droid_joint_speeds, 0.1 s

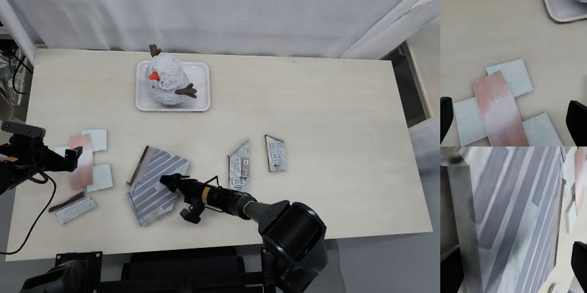R joints 44 117 -37 -32 -41 -82, 246 41 48, 29 75 -59, 20 56 81, 85. L joints 14 77 -45 -31 35 50, 326 326 193, 56 -13 -82, -23 -97 0, 96. Camera 154 -1 871, 25 -13 -96, -1 -99 13

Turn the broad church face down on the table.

[-0.09, -0.07, 0.21, -0.03, -0.13, -0.08, 0.15, 0.00, 0.00, 0.00, 0.00, 0.00, 0.00, 0.03]
